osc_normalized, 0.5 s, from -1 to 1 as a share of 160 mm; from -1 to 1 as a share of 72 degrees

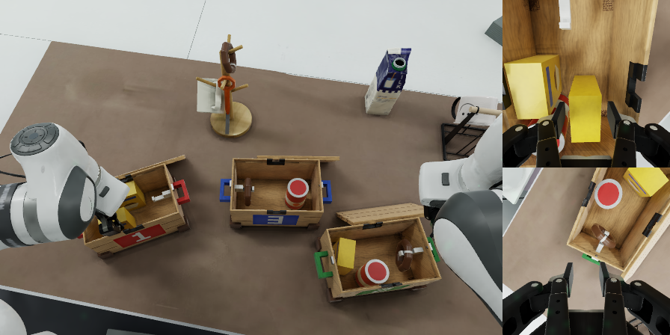R 379 -314 247, -9 -14 -99, 74 66 -16, 34. L 349 367 99, -2 -1 -100, -86 -50 2, 54. Camera 147 0 880, 44 9 -89, 19 -98 -1

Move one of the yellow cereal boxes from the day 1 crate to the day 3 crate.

[0.000, 0.000, 0.000, 0.000, 0.000, 0.000, 0.22, -0.003, -0.003, 0.000, 0.000, -0.001, 0.002, -0.22]
